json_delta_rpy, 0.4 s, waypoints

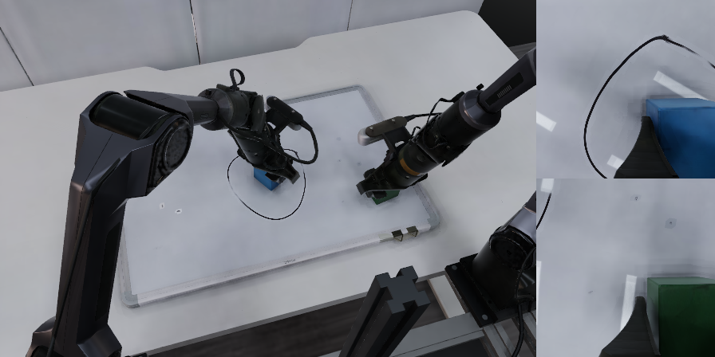R 231 -232 44, 32 6 -94, 15 -99 -1, 61. L 328 -34 49, 13 -27 -95, -88 -48 1, 50. Camera -193 132 774, 56 -17 -81, -30 -96 0

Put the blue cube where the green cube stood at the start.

{"right": {"position": {"x": -7.5, "y": -3.6, "z": 15.2}, "rotation": {"roll": -0.5, "pitch": 0.1, "yaw": -0.1}, "grip": 0.83}, "left": {"position": {"x": 0.9, "y": -1.9, "z": 24.7}, "rotation": {"roll": -0.6, "pitch": -0.3, "yaw": 0.0}, "grip": 0.35}}
